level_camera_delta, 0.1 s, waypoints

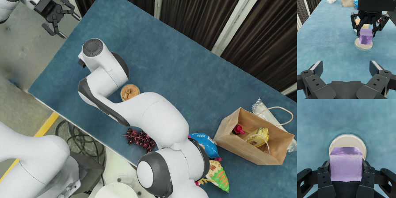R -173 1326 380, 2 100 -3, 65 1 76, 48. L -309 1244 569, 71 54 -46, -54 -1 -84, 85. Camera 1377, 0 98 22, 100 0 0

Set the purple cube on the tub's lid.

R493492508503499502470 L500500500500500500501
